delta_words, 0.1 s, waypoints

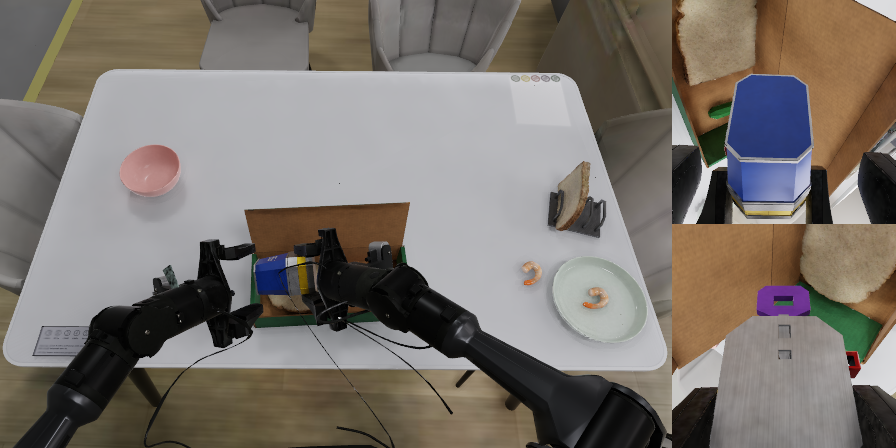R -43 700 303, -57 69 44, 12 60 -79, 62. L -129 675 280, 49 66 57, -10 -61 79, 79. Camera 896, 1 87 49, 100 -1 0

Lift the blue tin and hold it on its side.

R up 1 tipnear 1 close 11 L right 12 down 17 away 11 tipnear 1 open 1
